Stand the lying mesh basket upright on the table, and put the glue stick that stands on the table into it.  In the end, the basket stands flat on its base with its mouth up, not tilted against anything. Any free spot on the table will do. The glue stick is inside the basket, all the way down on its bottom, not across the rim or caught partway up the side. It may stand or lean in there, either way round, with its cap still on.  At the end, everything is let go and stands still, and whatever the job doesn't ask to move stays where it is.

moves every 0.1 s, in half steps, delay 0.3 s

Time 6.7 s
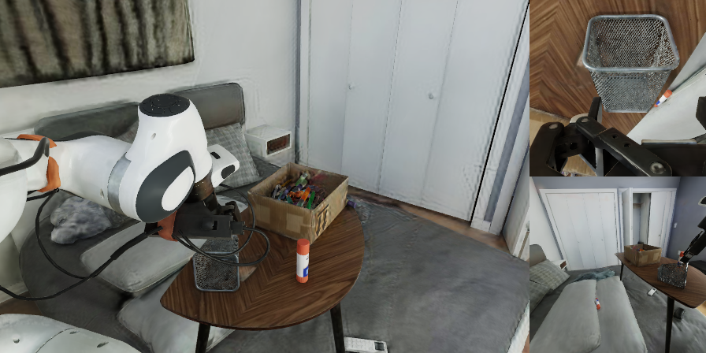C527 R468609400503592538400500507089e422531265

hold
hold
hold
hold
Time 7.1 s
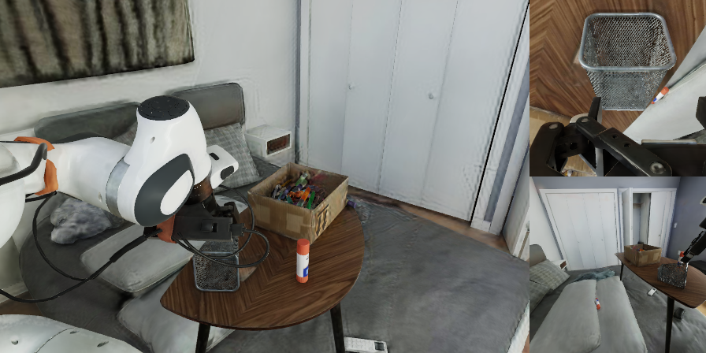C527 R467609400502592540400500505089e422532264

R509512524
R517524550496500499500
R523540572
R527550588492500501500
R524544581490500503500
R525550574489500502500
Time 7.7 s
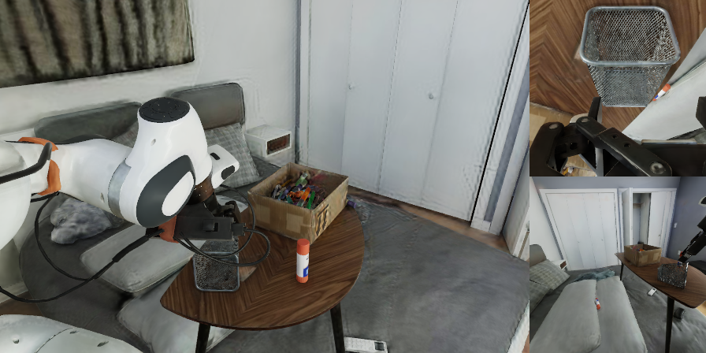C527 R468610402503591541400500506089e423530267

R524552565492500501500
R519546554492500501500
R512546537494500501500
R509540524
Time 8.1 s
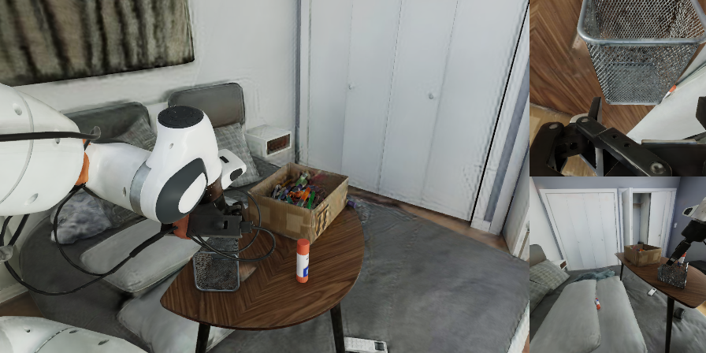C527 R471616412503592539400500506089e429521281

R505534516
R503530510
R501526508
R501526506
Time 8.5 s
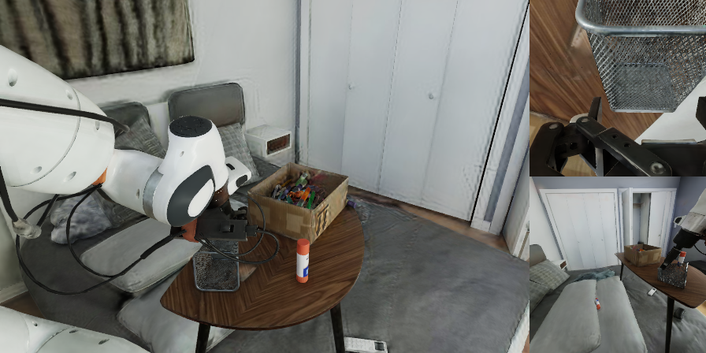C527 R472623416503593538400500506089e433517291

R499524504
R499522502
R499520502
R499516502
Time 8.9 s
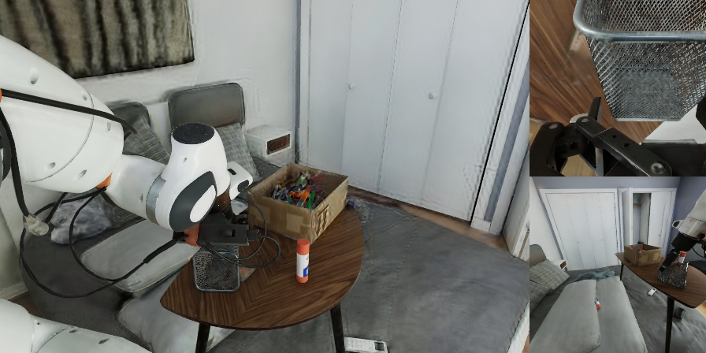C527 R473626417503593537400500506089e434516294

R498514503
R498512503
R498510503
R499510504499498502460
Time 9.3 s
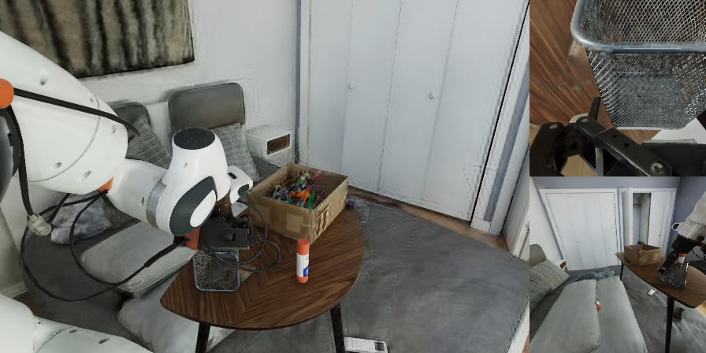C527 R473628416503593537400500506089e435515295

R500510503499498502460
R500508503499498502460
R500508503497500500460
R498508503497500500460
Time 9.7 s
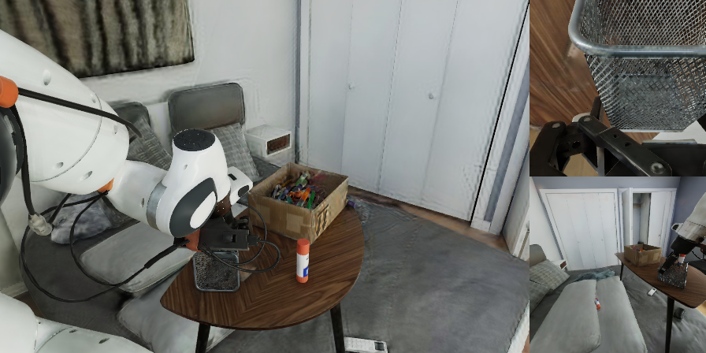C527 R473629417503593537400500506082e435515296

R498508503497500500460
R498508503
R498508503
R498508503
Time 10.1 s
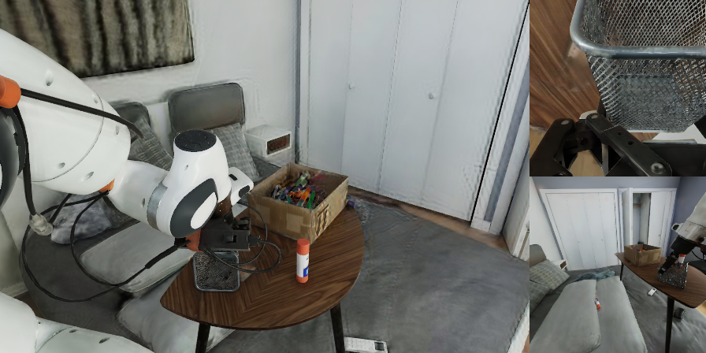C527 R473629417502593538400500506077e435515296

R499508502
R500508500
R498508499
R500508497
R498508496
R498508496
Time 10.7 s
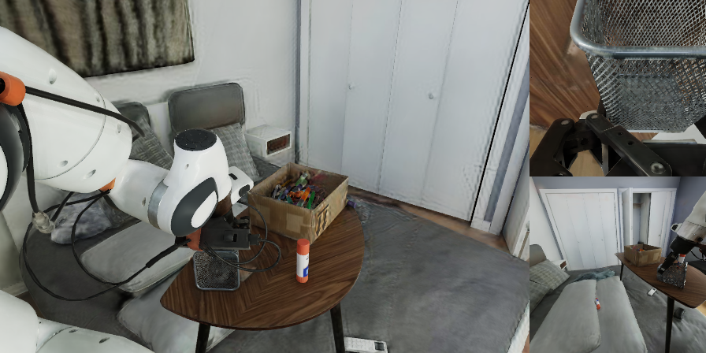C527 R473629417502593537400500506077e436515297

R498494496491498498490
R498480499484496498490
R498472496469494494490
R502462497459492492490
R511464498451492488490
R516470499450494487490
R521478498448494486490
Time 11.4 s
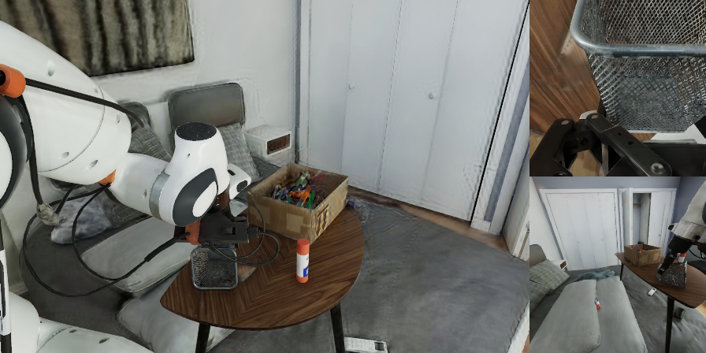C527 R470628417501596529400500501077e435515299

R522486497445494486490
R522488497445494486490
R522488497446494485490
R524488495446494485490
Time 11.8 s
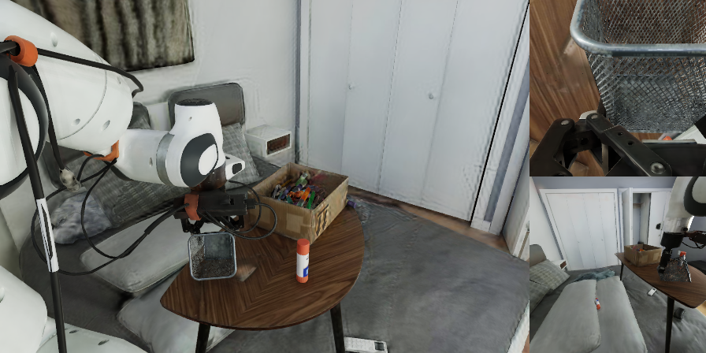C527 R469626416503600505400503493077e435514307

R525488494445494484490
R525488494446494482490
R525488494448494483490
R522488494448494483490
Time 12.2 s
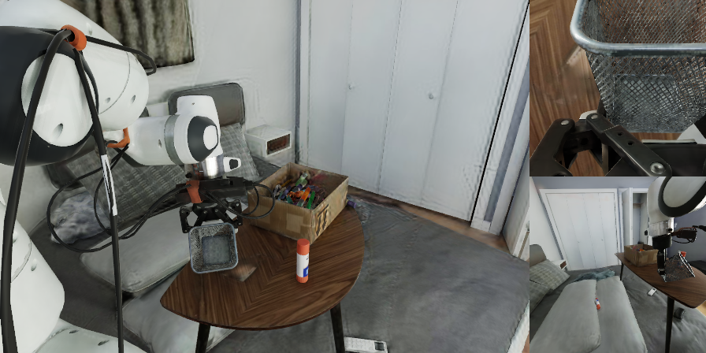C527 R469628414508597478401504485077e438514322

R520488493448494483490
R520488493447494480490
R519488494447492480490
R519486494447492480490
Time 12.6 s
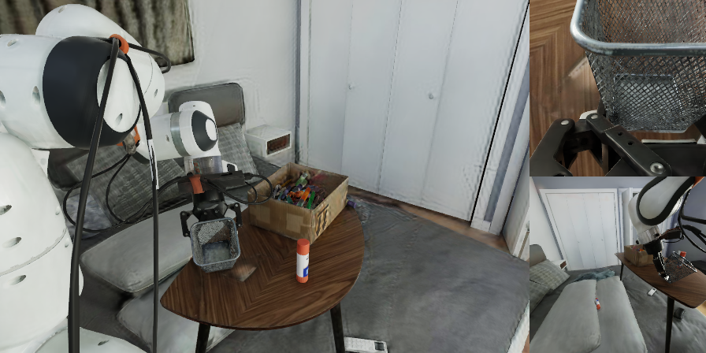C527 R469630412514587453403503477077e441517337

R521486496449492482490
R522490497454492481490
R521492498460494483490
R522490501468494483490
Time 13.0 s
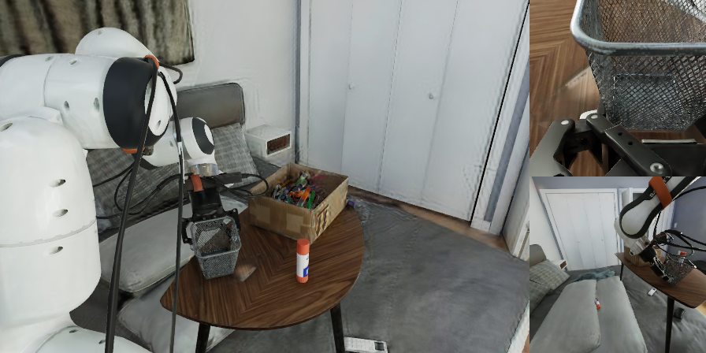C527 R469633409521571433405500470077e444524353

R520488503475496486490
R519488504486498489490
R519488504493500490490
R518494506499500492490
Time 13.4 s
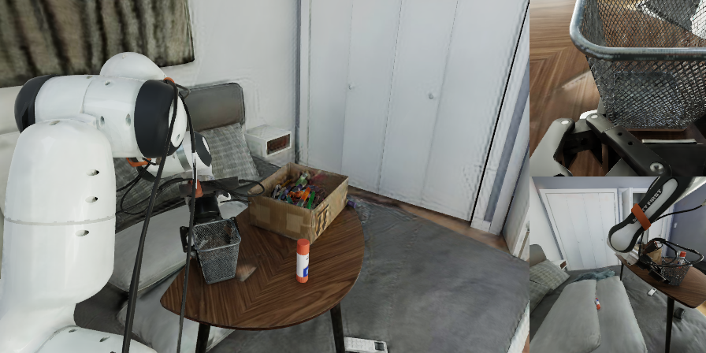C527 R469636407527554421406498466077e445531364

R518500506500500493490
R518500506503500492490
R518500506503500492490
R518500506503500492490
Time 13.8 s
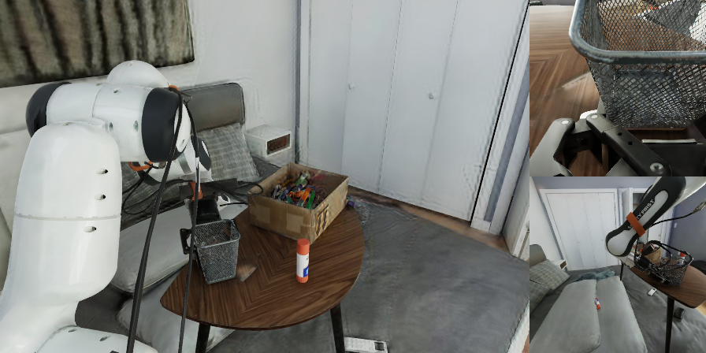C527 R469636407529549418406497466077e445534368

R518500506503500492490
R518500506503500492490
R518500506503500492490
R518500506503500492490
R518500506503500492490
R516498505503500492514
R512496504503500492512
R508496506503500492512
R505490506503500492506
R502472521503500492500
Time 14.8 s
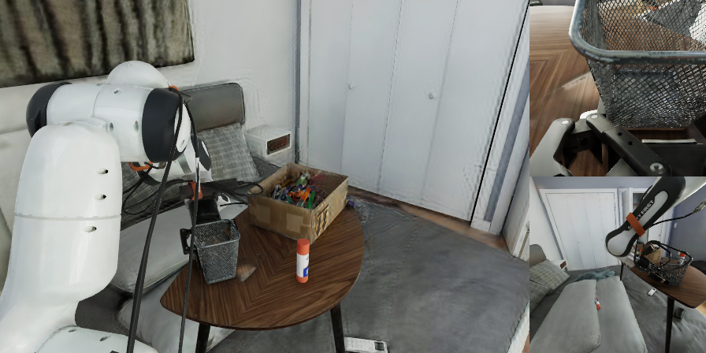C527 R469636407529549418406497466080e445535368

R496464535505502494500
R492452551503502492500
R488440563503502492500
R491416566514504498495
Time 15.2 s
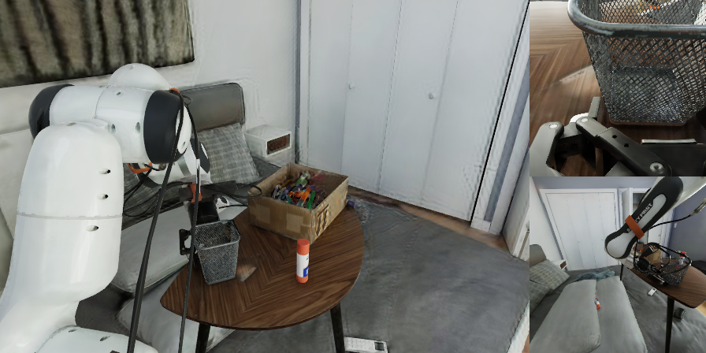C527 R469638408529549418406497465089e445536369

R494394565526504502495
R512366554538504509489
R529342542546504512493
R530368520537504510488
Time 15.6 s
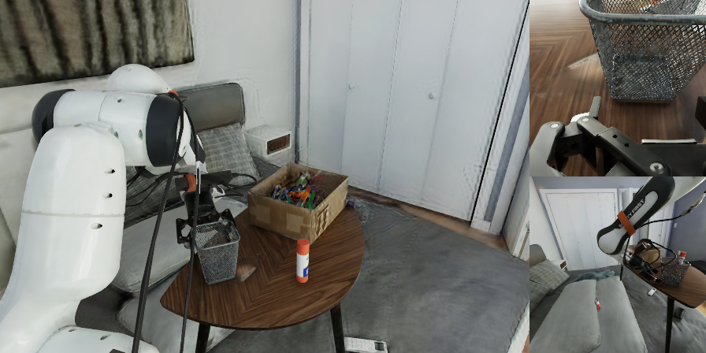C527 R466634417530552420407498464086e444537371

R558378496542504511493
R580392480546504512495
R597414460546504512493
R602426444546504512493
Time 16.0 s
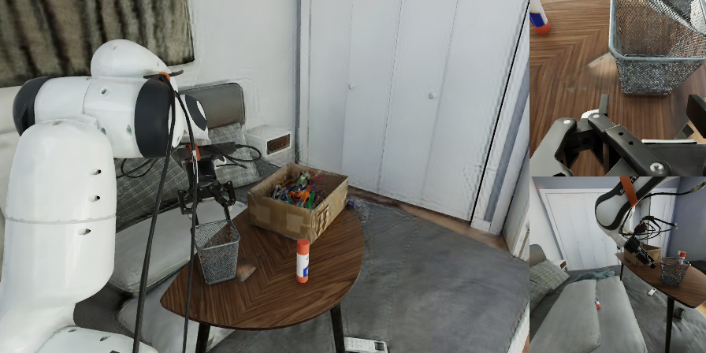C527 R467618425526567430407498464072e444531363

R595438434542504511495
R590452427540502510493
R585462426538502509493
R582470427538502509493
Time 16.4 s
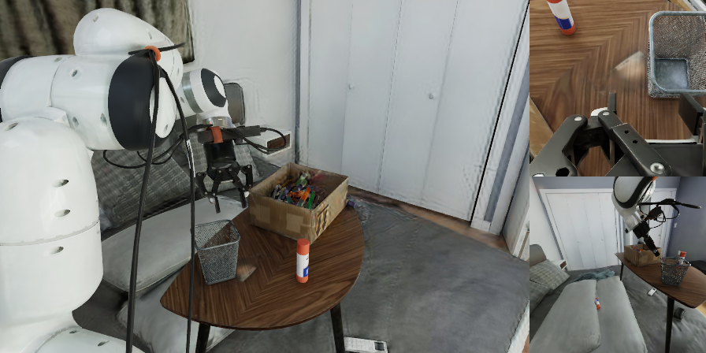C527 R480608425519582445406498465062e446522350

R582476424538502509500
R582480424540502510500
R579482424538502509500
R574486425540502507500
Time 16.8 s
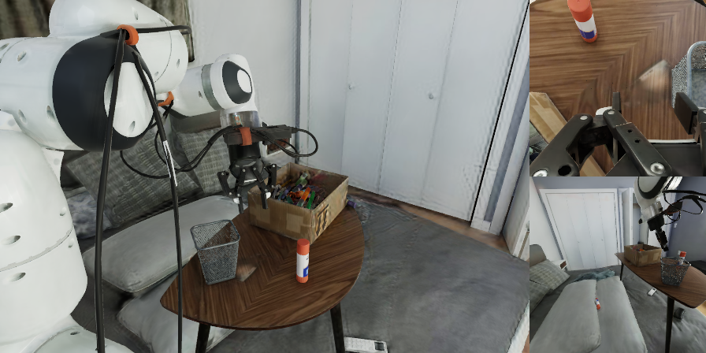C527 R493606419512591460406497465055e445517336

R567488430537502508500
R555488436534502505500
R545486444529502504500
R530484457522502501500
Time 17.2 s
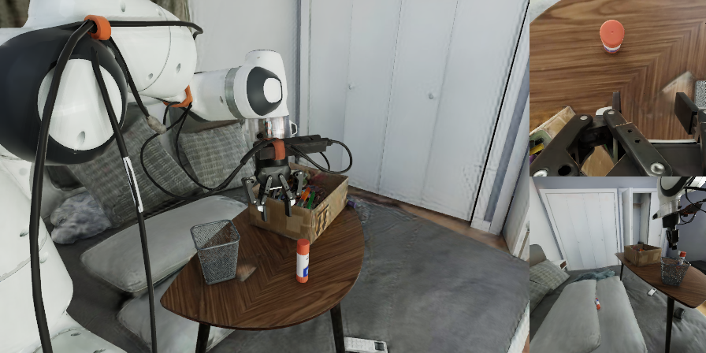C527 R506606411506597477406497465055e443514326

R523484462519502502500
R520484467516502502500
R518484469516502502500
R518484469514502501500
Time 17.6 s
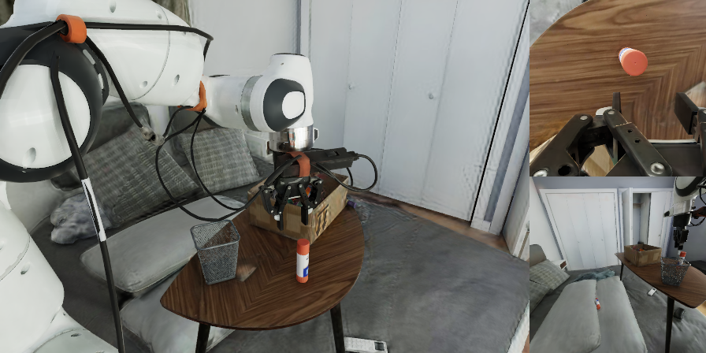C527 R514608406502599488406498465055e442514320

R517482470513500500500
R514482471513500500500
R514482471513502500500
R513482472513502500500
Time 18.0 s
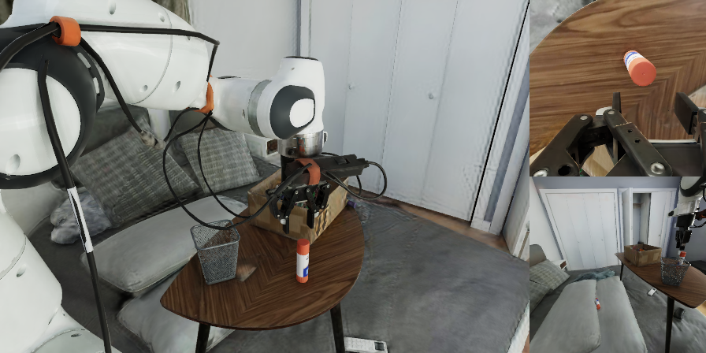C527 R517609404500600493406497465055e442514318

R509480474511502498500
R504478478508502496500
R500478480507502498500
R499476482505502496500
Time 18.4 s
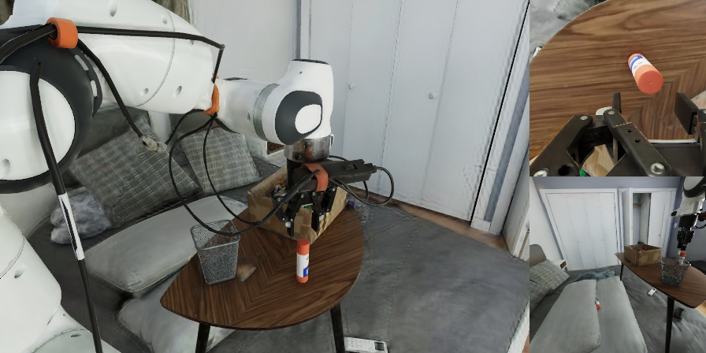C527 R519609403499600497406497465055e443513317

R499476482505502496500
R499478482505502496500
R498484486
R499492492
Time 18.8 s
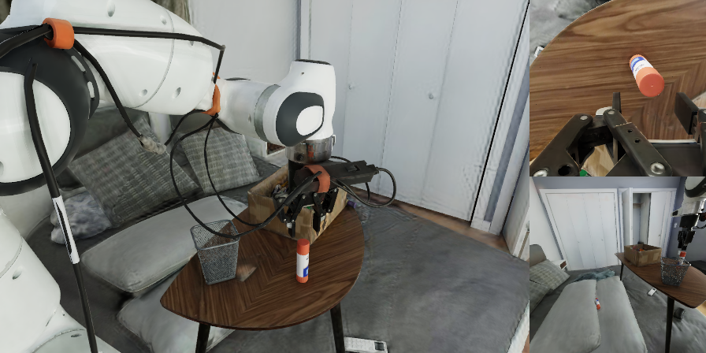C527 R519609402499600498406498465055e442513316

hold
R500504503
R502506504
R505504504
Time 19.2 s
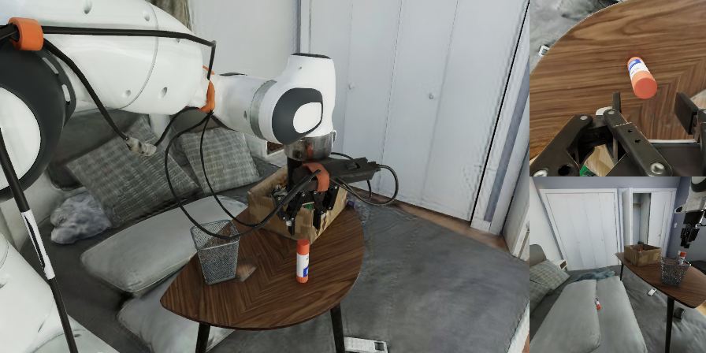C527 R519606400500600500406500466055e440513313

R506504502
R508502503
R506502502
R505502504
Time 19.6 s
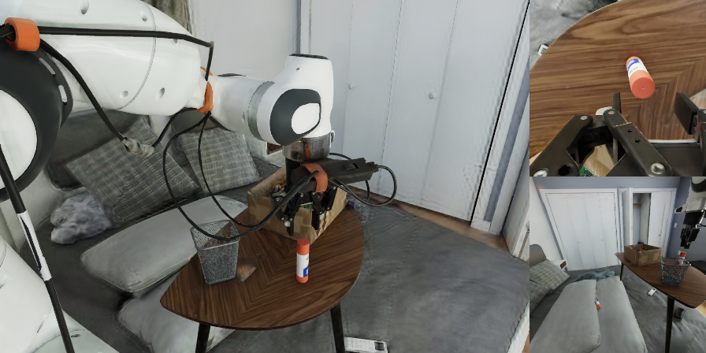C527 R518606400500600500406500466055e440513312

R505500504
R505498504
R504496501
R504496501
hold
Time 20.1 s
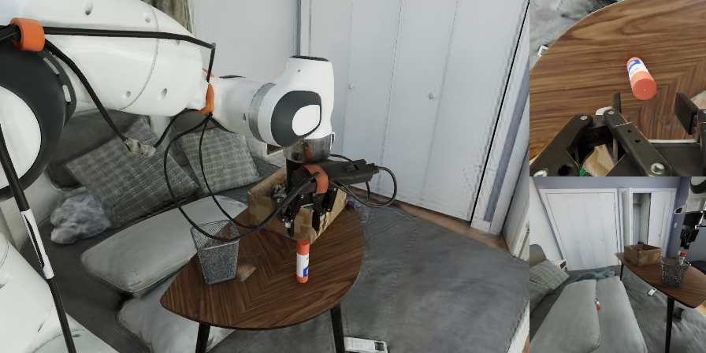C527 R519607400500600500406500466055e440513313

hold
hold
hold
hold
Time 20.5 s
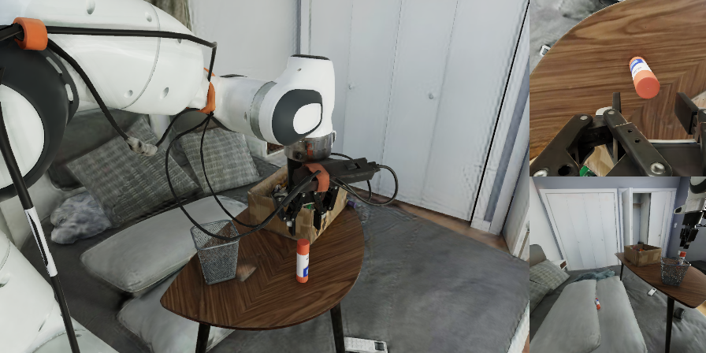C527 R520607400500600500406500466055e440513313

R494526495499500502495
R491548496499500502495
R491554496
R492558497
R494554498
R496548499
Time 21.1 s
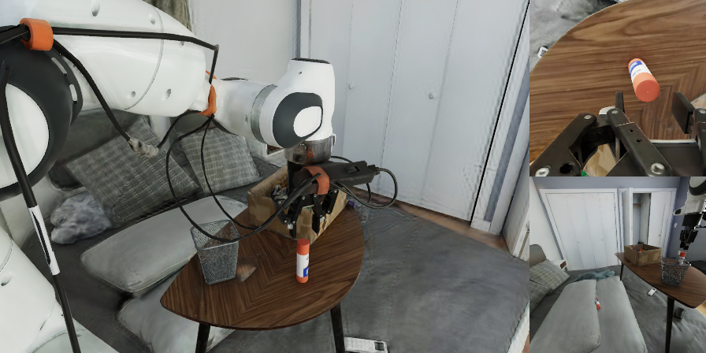C527 R519609400500600499406499466050e441513314

R496542499
R496534499
R496528499
R496524499
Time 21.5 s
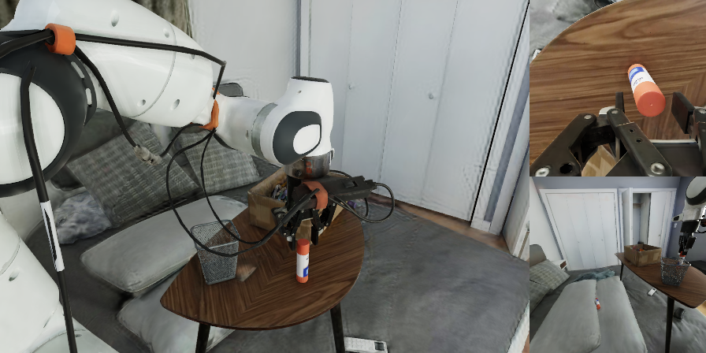C527 R519617400499600498406499466050e442513316

R496524499
R496522499
R496520499506500499495
R496516499506500499495
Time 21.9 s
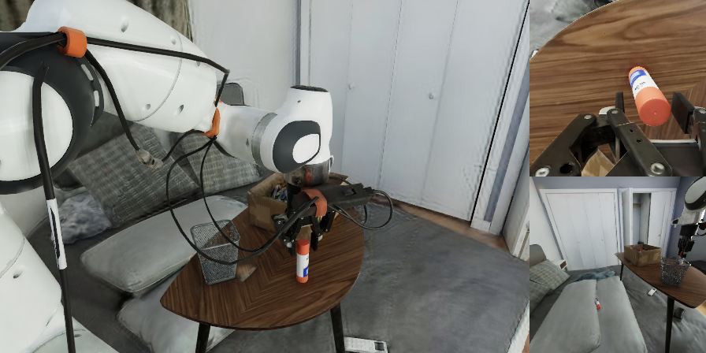C527 R519620400500600498406499465050e443513318

R496514499506500499460
R496510499504500501460
R496508499504500501460
R496508499504500501468
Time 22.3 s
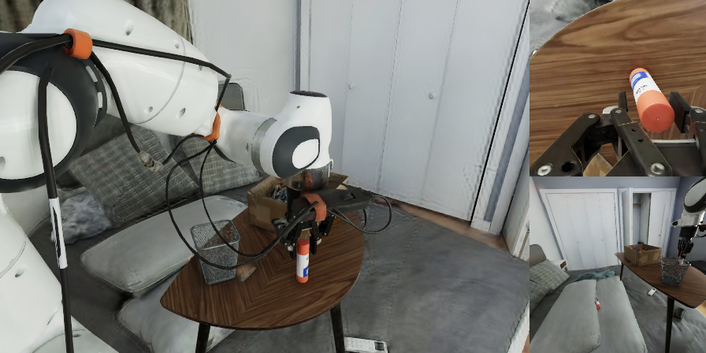C527 R519622400500600498406499465043e443514318

R496506499504500501474
R496506499504500501474
R496506499504500501474
R496506499
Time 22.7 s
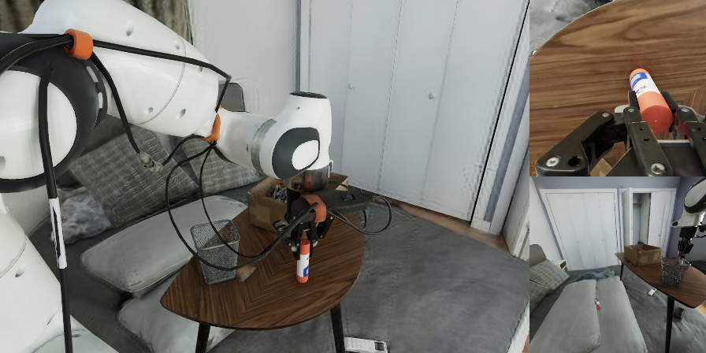C527 R519623400500600498406499465026e443514318

R494506498
R494506498
R496506499
R496506499
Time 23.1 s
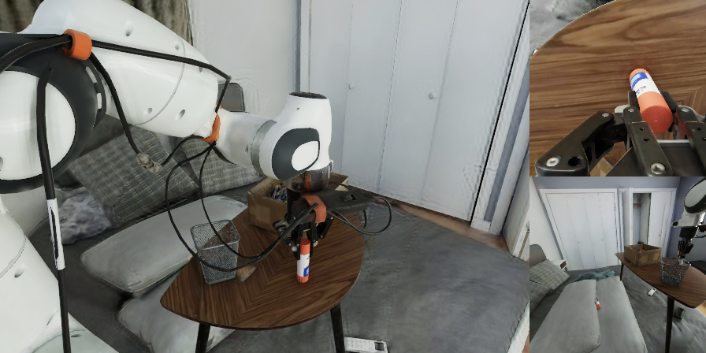C527 R519623400500600499406500466026e443514318

R496506499
R496480499
R496454499
R491406498
R486362499
R464338501
R442330504
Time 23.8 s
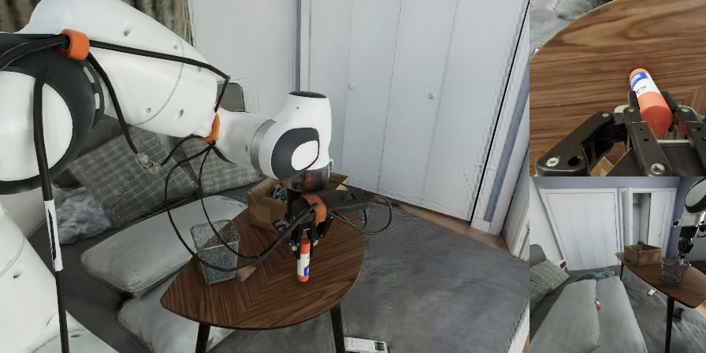C527 R519621400501600500406500466026e442513317

R420366507
R406402509
R397434510
R418458509
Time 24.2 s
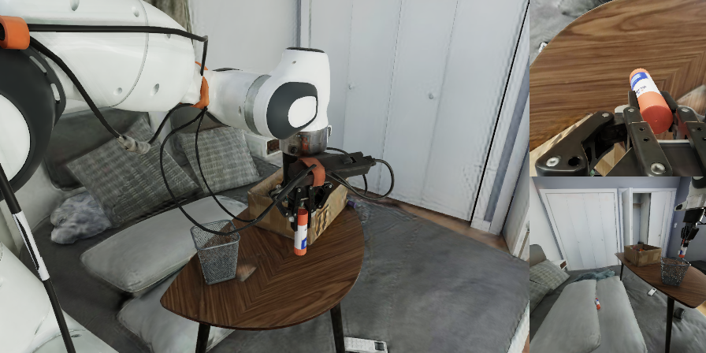C527 R516601400501600501407501464026e438513311

R415472506
R408480506498506503490
R394484505498506503490
R409484502
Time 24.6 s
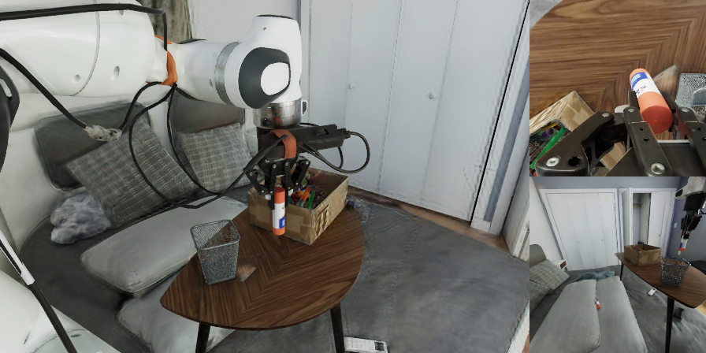C527 R505591403501600501407501463026e433514305

R407486500
R410490497
R410492497
R415492496
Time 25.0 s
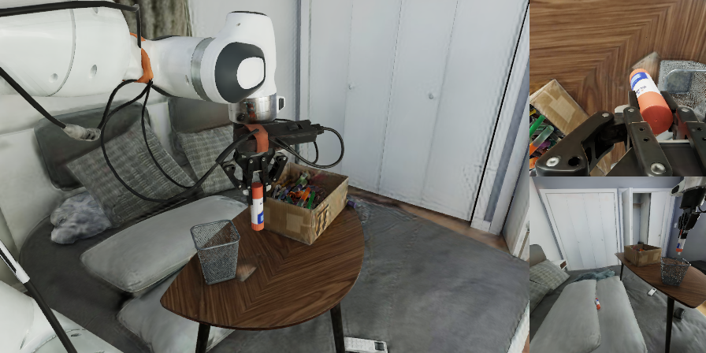C527 R493590405501600500407501464026e430514302

R432492494
R443492492
R449494492
R453494492
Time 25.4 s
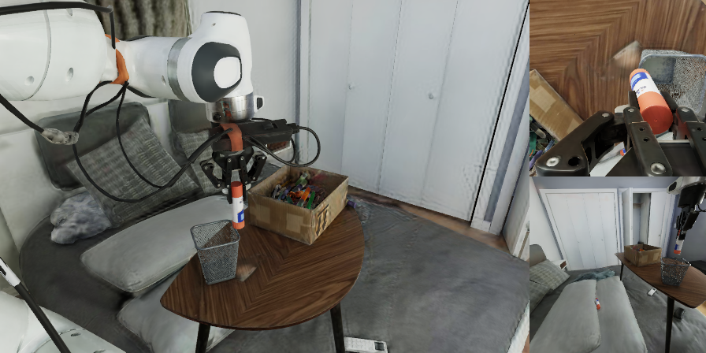C527 R483590406501600500407501464026e428515299

R455494494
R458492493
R460492493
R460492493
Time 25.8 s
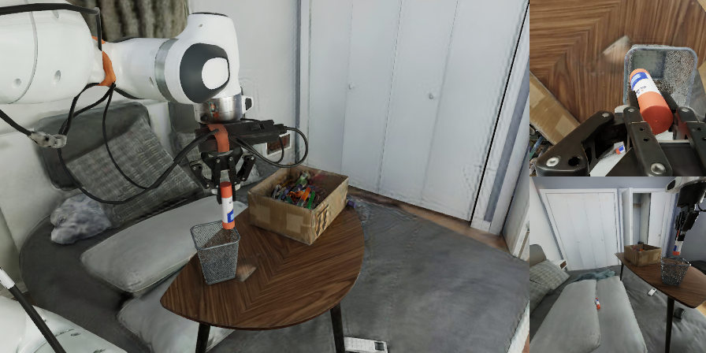C527 R478590407500600500407501464026e427515298

R462492494
R468492493
R474490491
R477490490
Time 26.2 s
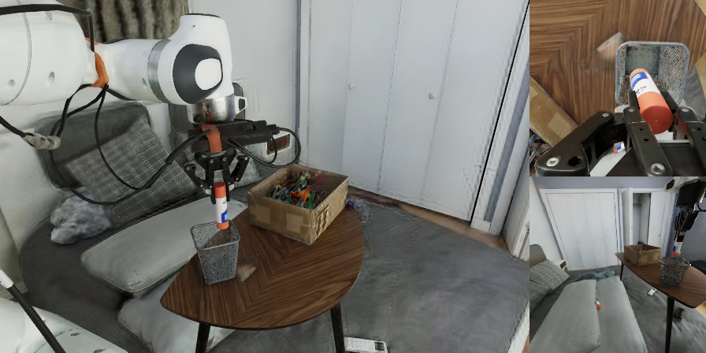C527 R474590407500600500407500464026e426516297

R480490490
R480490490
R480490490
R483492492
R489494494
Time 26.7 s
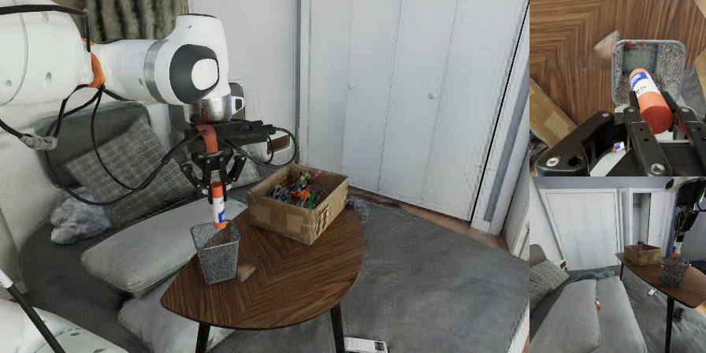C527 R473590407500600500407500464026e426516296

R495496496
hold
hold
hold
